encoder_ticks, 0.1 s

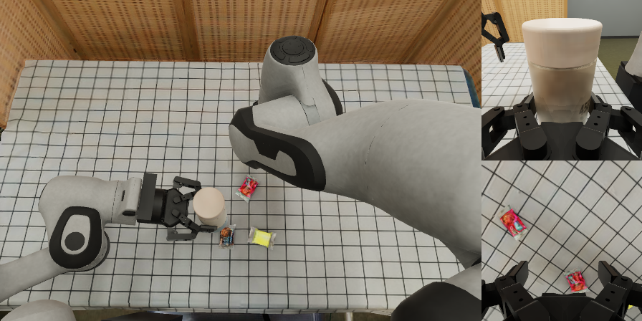R joints 11 13 10 -129 -3 142 28, 504 -54 125, 0 0 -100, -76 -65 0, 85. L joints -69 -82 118 -166 37 149 43, 314 74 136, 3 -95 -31, -100 -3 0, 60. Camera 157 -1 863, 36 3 -93, 7 -100 0
2173,2199,2164,582,2008,3660,2365,85,1260,1117,3395,162,2465,3748,2540,60

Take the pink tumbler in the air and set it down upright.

2168,2252,2167,635,1989,3660,2292,85,1303,1124,3398,154,2459,3712,2561,20
